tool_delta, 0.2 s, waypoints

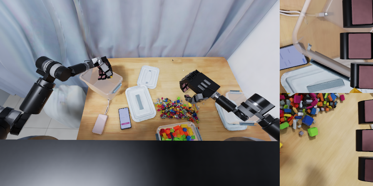R 300 696 408, -90 44 -2, 9 21 97, 40, tips -22 92 161, -31 131 159, -37 153 136, -34 171 109. L -206 659 518, 96 23 14, 27 -86 -43, 18, tips -20 -99 157, -32 -127 146, -40 -134 111, -40 -151 85. Base. Camera 904, 0 86 50, 100 0 0

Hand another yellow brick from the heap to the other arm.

R446507487497495503505t499500500i502506506m502507506r502506505 L504471473519486517499t500500500i499500500m500500500r500500500 B500500500
